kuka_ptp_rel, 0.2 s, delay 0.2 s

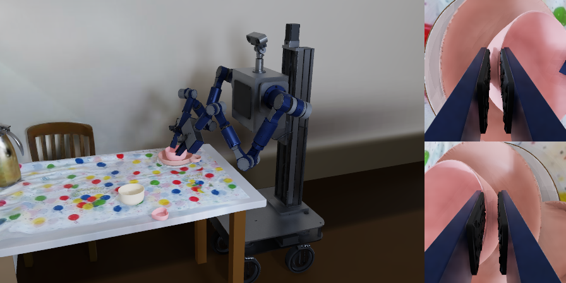R joints -69 98 68 -119 13 102 39, 505 -49 78, 50 43 -75, 0 -87 -49, 9. L joints -112 -104 137 -120 -6 107 -59, 504 63 83, 40 -46 -79, -3 -87 49, 7. Torso joints 385. Base. Camera 974 1884 825, -31 -89 -34, -94 33 0

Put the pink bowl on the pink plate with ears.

R: GRIP(0.0)
L: GRIP(0.0)
